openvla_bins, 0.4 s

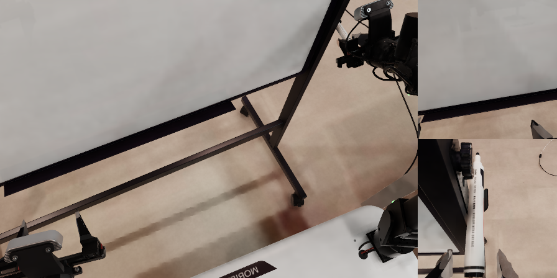R 323 -226 818, -34 -48 81, 92 -36 17, 38. L -278 150 628, -28 -79 55, 96 -21 18, 88. Camera 763, -1 -41 -91

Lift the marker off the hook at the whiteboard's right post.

125 124 134 128 128 128 108 128 128 128 128 128 128 255
